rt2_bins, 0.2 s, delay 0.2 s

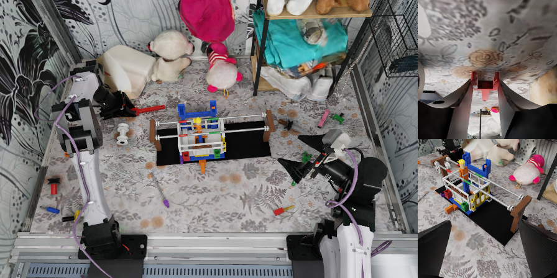R 217 -207 232, 67 74 1, 74 -67 0, 89. L 494 321 13, 6 -26 -96, 98 21 1, 32. Camera -157 -10 963, 49 3 -87, 1 -100 -3

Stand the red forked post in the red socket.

0 128 128 128 128 128 128 1 132 125 150 131 120 128 255
